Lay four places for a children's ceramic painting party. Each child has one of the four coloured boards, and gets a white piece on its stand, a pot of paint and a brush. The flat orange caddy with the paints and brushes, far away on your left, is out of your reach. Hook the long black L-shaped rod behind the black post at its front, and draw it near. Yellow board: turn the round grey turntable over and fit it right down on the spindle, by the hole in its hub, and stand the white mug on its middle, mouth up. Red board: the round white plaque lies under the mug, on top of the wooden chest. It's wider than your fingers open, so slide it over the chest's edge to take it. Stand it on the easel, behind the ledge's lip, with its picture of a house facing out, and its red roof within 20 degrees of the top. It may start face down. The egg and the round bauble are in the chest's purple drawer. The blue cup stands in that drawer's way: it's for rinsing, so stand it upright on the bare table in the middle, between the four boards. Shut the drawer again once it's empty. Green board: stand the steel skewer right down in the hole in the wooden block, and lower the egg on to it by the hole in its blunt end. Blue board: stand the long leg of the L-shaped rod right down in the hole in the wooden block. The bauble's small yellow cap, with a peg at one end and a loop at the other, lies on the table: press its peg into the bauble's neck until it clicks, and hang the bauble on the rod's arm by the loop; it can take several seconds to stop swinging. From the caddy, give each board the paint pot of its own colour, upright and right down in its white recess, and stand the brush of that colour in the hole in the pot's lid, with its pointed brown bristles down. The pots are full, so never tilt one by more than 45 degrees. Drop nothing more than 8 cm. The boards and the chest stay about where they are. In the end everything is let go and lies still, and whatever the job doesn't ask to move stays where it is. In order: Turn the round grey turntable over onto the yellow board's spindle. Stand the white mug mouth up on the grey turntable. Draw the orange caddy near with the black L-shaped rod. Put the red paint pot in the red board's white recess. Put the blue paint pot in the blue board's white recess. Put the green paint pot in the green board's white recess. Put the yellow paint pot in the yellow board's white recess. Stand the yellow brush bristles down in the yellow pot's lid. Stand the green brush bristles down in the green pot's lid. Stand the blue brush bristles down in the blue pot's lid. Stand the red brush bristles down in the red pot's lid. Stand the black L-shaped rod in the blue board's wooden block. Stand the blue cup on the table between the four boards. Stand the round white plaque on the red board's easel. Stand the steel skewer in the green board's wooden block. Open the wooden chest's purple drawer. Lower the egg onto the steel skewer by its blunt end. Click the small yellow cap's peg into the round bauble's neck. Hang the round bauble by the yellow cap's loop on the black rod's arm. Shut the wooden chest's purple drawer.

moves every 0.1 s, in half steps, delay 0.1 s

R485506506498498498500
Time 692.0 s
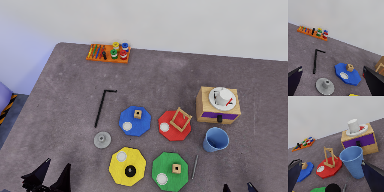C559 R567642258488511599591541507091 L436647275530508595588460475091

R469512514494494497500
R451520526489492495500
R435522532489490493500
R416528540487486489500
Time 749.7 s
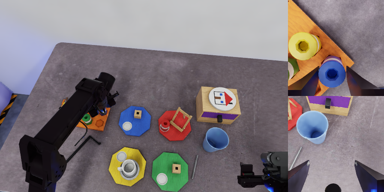C559 R584647272500582558600500501069 L455685339485597521583500556038

L498510502500502500491
L498508502498502500491
L496510502498500500491
L498486500
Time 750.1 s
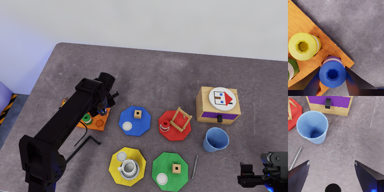C559 R584647272500582558600500501069 L455685339485597521583500555036

L498464500
L521460486500516500490
L543468471500532500490
L571478456498550498490
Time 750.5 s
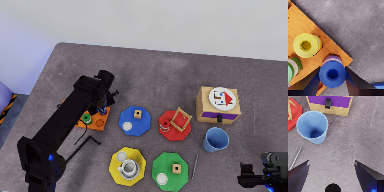C559 R584647272500582558600500501069 L456681337486597521586501551036

L585480452500560496490
L589482452502562498490
L587482452502562498490
L581486455502558498490
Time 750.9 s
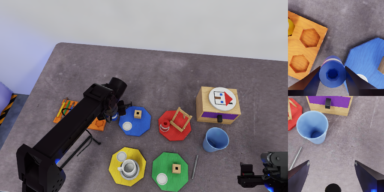C559 R584647272500582558600500501069 L468679329493597523597502522036

L574490459502554498490
L551508474502536498490
L532524484502522496490
L513516494502510496490
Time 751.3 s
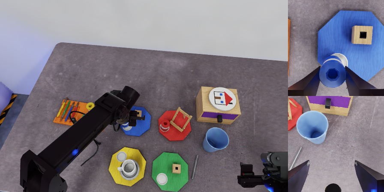C559 R584647272500582558600500501069 L481681321501597524599502489036

L510498499502504496490
L510486501
L508486499
L508488499
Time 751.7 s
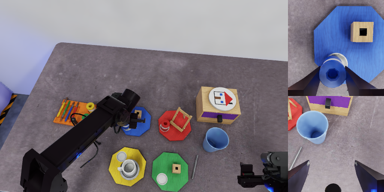C559 R584647272500582558600500501069 L482683321502597524599502487036

L508488499
L508490499
L506494499
hold
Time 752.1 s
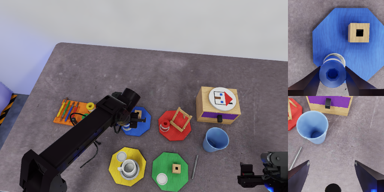C559 R584647272500582558600500501069 L482682321503597525599500486036

hold
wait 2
L500502498504500498490
L502504498506500495490
L502504500506500495490
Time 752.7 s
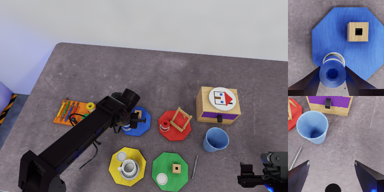C559 R584647272500582558600500501069 L482682320504597525599500486036

L502504502
L502508500
L502514500
L500518500
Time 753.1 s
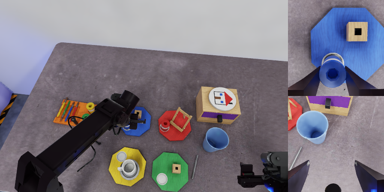C559 R584647272500582558600500501069 L483683320505596527599498486036

L500518502
L500516502
L500512502
L498510500
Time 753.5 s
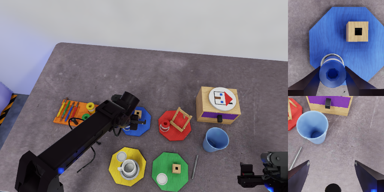C559 R584647272500582558600500501069 L483684320506596528599498486036

L498510500
L498510498
L498508500
L498506500
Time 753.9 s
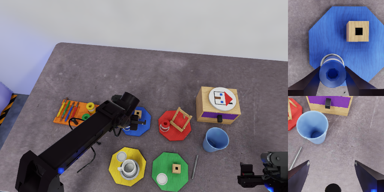C559 R584647272500582558600500501069 L483685320506596528599498486036

L498504500
L500504500
L500500500
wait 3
L500500500500500500515
L500500500500500500515
L500500498500500500511
L500496500
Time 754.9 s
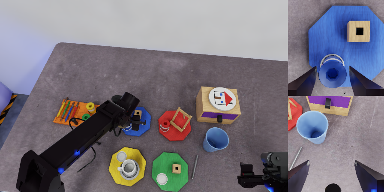C559 R584647272500582558600500501069 L483686320506596527599498486049

L500496500
L500494500
L500496500
L500472496
L497448492
L477430497498508504500
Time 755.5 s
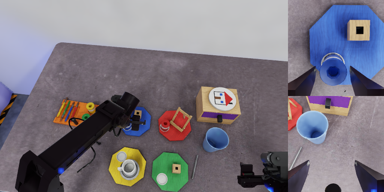C559 R584647272500582558600500501069 L483683320505596527599498486050

L456430499495516509500
L416456508488530515500
L391480512482542518500
L377496514478550517500
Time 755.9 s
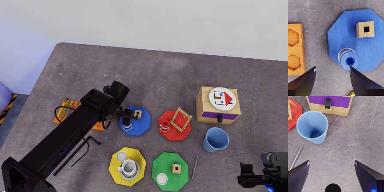C559 R584647272500582558600500501069 L472672322504597523597502475050

L379506514478554515500
L389512513477552511500
L397512512478550504500
L422512507482542500500
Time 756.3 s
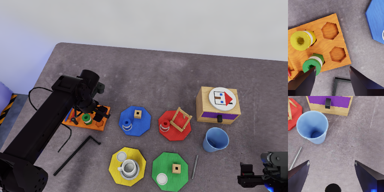C559 R584647272500582558600500501069 L448672326500599510586505449050

L444514502486532500500
L480510498492520497500
L496506496496510496500
L506502497498506496500
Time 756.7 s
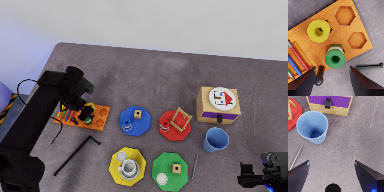C559 R584647272500582558600500501069 L438673327501600504577502436050

L506502497
L504502498
L504502498
L504502498
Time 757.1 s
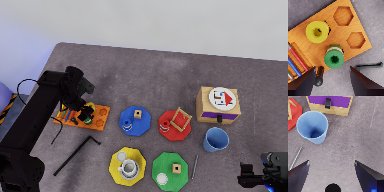C559 R584647272500582558600500501069 L438673327502600503575501434050

hold
hold
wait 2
L500520500
L500538502
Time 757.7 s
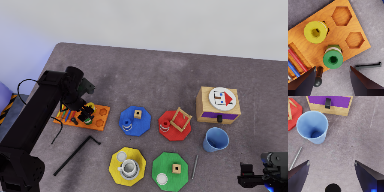C559 R584647272500582558600500501069 L438674327502600503575500434050

L500548504
L501550506
L500546504
L501538506
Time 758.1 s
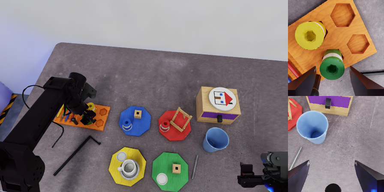C559 R584647272500582558600500501069 L438682327502600502575500434050

L501520506502498500476
L500508502500498500476
L500502500500500500486
L500502500500498502491
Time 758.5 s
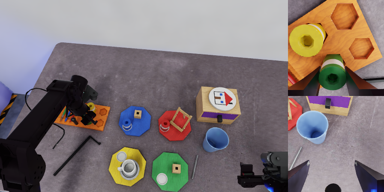C559 R584647272500582558600500501069 L438686327502600502575500434036

L500502500500498502491
L500502500500500502491
L500476500
L500450498
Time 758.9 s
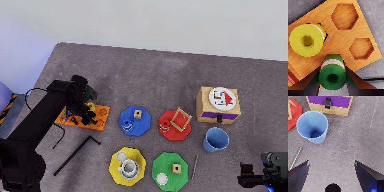C559 R584647272500582558600500501069 L439686327502600502575500434036

L526432477500504500490
L551430456500508500490
L581428434500514500490
L592432425500516500490
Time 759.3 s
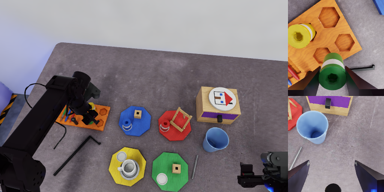C559 R584647272500582558600500501069 L445675322502600502572500431036

L597446418500516500490
L597458416500514500490
L599464416500514500490
L599464416500514500490
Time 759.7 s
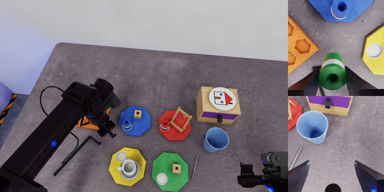C559 R584647272500582558600500501069 L465666307503600502563500422036

L597462416500514500490
L597460418500514500490
L597458418502514500490
L597464418500514500490
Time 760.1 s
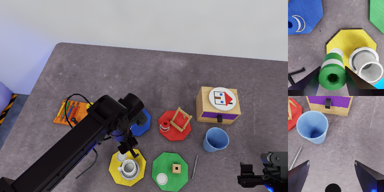C559 R584647272500582558600500501069 L486659291503600502553500415036

L595486419500514502490
L595506419500514502490
L585548430500512502490
L572580443500510502490
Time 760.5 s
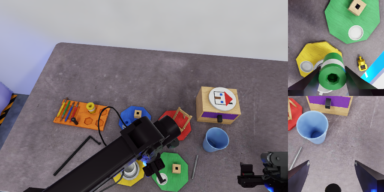C559 R584647272500582558600500501069 L506658275503600501543499410036

L558594463502506500490
L553594472504506498490
L535574486504502496490
L520560498
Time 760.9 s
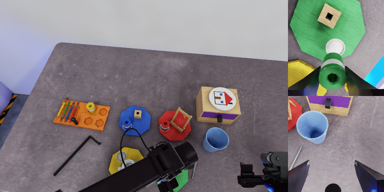C559 R584647272500582558600500501069 L516676266502600499537499407036

L509528505
L507508505
L502498504
hold
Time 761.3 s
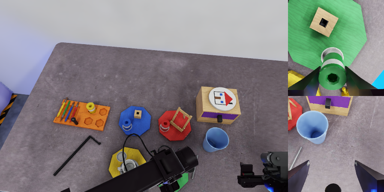C559 R584647272500582558600500501069 L517682266503600500537499407036

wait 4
L500500502502500498490
L500504502503502494490
L502508502503502494490
L502510504
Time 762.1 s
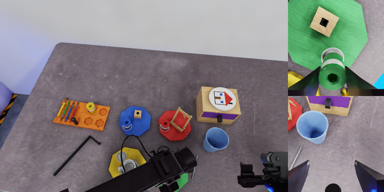C559 R584647272500582558600500501069 L517683266504600501538499407036

L502514502
L502514502
L502512502
L502506502
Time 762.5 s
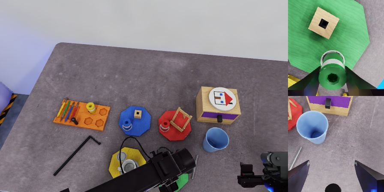C559 R584647272500582558600500501069 L517685266506600502538499407036

L500504502
hold
hold
L500502500500500500515
L500502500500500502515
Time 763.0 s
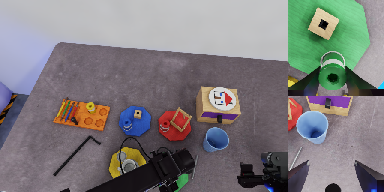C559 R584647272500582558600500501069 L518686266506600502537499407037

L498502500498500502511
hold
hold
hold
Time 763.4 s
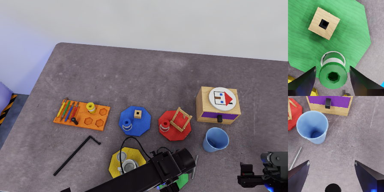C559 R584647272500582558600500501069 L517686266505600502537500407050

hold
L500474500
L500446500
L502416504499492494500
L505400506499486488500
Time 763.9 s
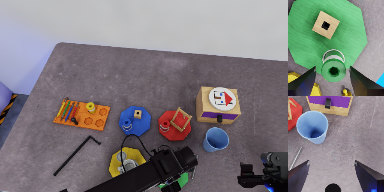C559 R584647272500582558600500501069 L518680267506600502538500407050

L466426538500480484500
L425464569500478484500
L404494591502478486500
L406502595506480485500
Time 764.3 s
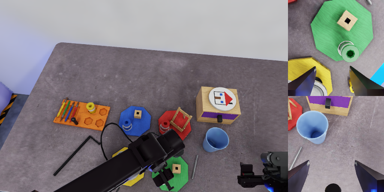C559 R584647272500582558600500501069 L512668273513599502547496412050

L413502588508486483500
L412502591510486483500
L410502591510486485500
L410502591513486486500
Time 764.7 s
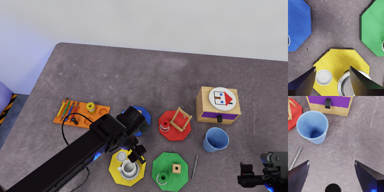C559 R584647272500582558600500501069 L492670292520598509559495420050

L410502591513488486500
L408502591515488488500
L407502589515488490500
L407504587513490490500
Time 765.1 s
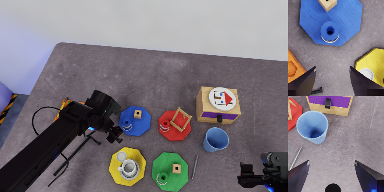C559 R584647272500582558600500501069 L469671311525595519569497427050

L405510587511492493500
L405508587511494495500
L413506580511496495500
L420506574509498495500
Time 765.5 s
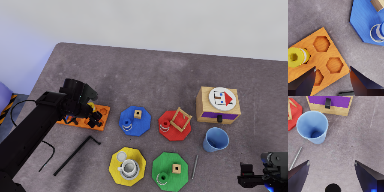C559 R584647272500582558600500501069 L449674328526593527574499433050

L446504552507500495500
L466502534506500497500
L492498515
L501498508
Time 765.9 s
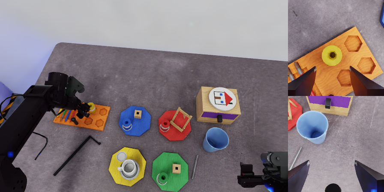C559 R584647272500582558600500501069 L438675337526591531576501435050

L504498504
L504496504
L504496504
L504496504
L504498502
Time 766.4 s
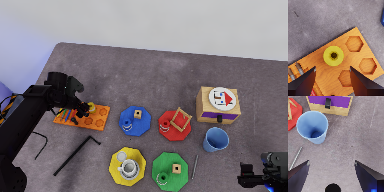C559 R584647272500582558600500501069 L438675337526591531575501434050

hold
hold
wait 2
L507518505
L511534511
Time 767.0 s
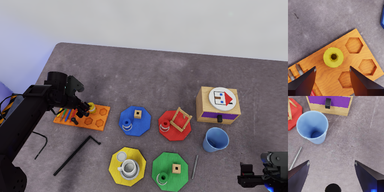C559 R584647272500582558600500501069 L438675338527591532575501434050

L516548514
L516550516
L514542515
L510536513
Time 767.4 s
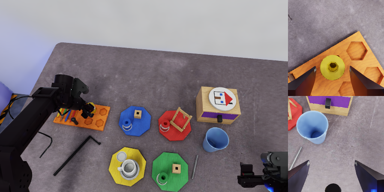C559 R584647272500582558600500501069 L441683340528591532575500434050

L505520507500498500476
L500510504498498500476
L500504500498498500487
L500504500498498500491
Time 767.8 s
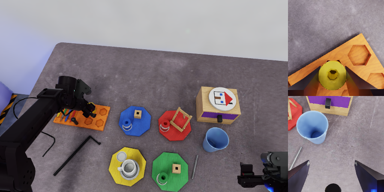C559 R584647272500582558600500501069 L442686342528591532575500434036

L500502500500500500491
L500502500500500500491
L500478498
L502454498
L521444469498520502490
L538446441498538504490
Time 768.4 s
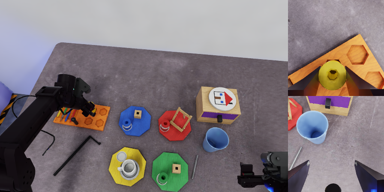C559 R584647272500582558600500501069 L442684341528591531575499434036

L559454415496556504490
L565458402496566504490
L569464396498570504490
L567470396498570502490
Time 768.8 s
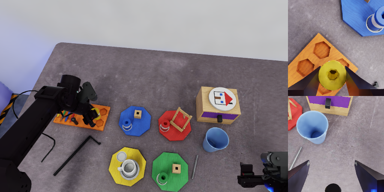C559 R584647272500582558600500501069 L452674326534592519548500412036

L567484396498570500490
L564496394498570498490
L566508394500570496490
L567516396499570494490
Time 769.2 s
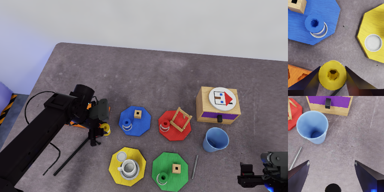C559 R584647272500582558600500501069 L464672310537593504511499401036

L563522402499566492490
L558524409499560492490
L538530441501540492490
L520536467501522494490
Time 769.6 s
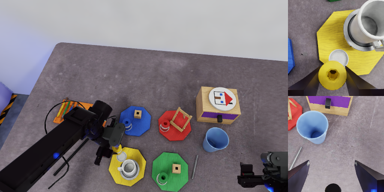C559 R584647272500582558600500501069 L477679291538591485467498406036

L507520489502508496490
L505506493
L504496496
L501496492
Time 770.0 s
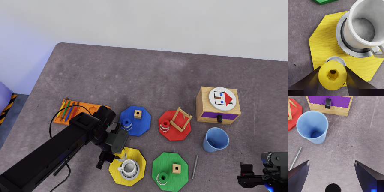C559 R584647272500582558600500501069 L478682289538591485462501408036

L501496492
L501496492
L499496494
L499498494
L500498496
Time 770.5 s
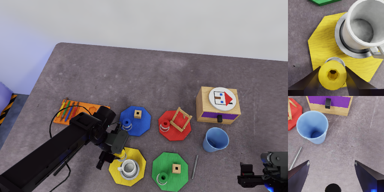C559 R584647272500582558600500501069 L478682288539591484461500408036

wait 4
L500504500
L500508500
L500512500
L502516502
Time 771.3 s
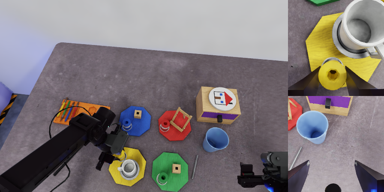C559 R584647272500582558600500501069 L478683288539591483461500408036

L502518502
L502520504
L500518502
L500512502
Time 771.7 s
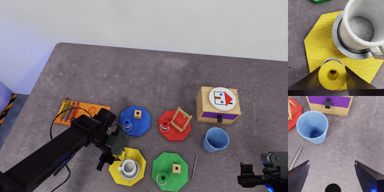C559 R584647272500582558600500501069 L478685288539591484461500408036

L500506502
L500506502
L500506502
L500504502
L500504502
L500504502
L498504502
